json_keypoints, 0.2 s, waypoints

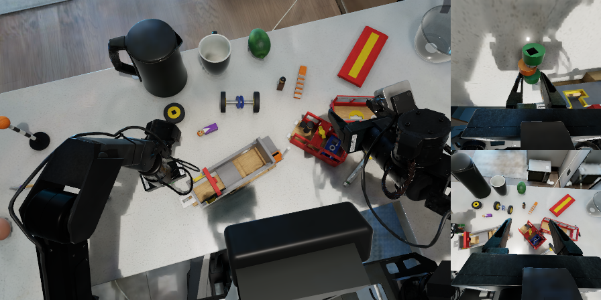R 343 -220 289, 83 7 -56, 8 -100 -1, 71. L 327 173 19, -4 -5 -100, 21 -98 4, 30. Camera 169 52 816, 26 -5 -96, -18 -98 0
{"right": {"points": [243.9, -229.1, 355.2, 339.5, -175.2, 288.9, 347.0, -265.4, 288.1]}, "left": {"points": [331.2, 179.0, 138.3, 332.1, 149.1, 19.5, 321.5, 197.5, 17.6]}}

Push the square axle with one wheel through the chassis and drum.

{"right": {"points": [242.1, -247.3, 343.0, 335.3, -192.1, 274.8, 339.5, -281.2, 267.1]}, "left": {"points": [330.6, 177.3, 164.6, 327.8, 162.6, 45.1, 323.5, 182.2, 44.5]}}
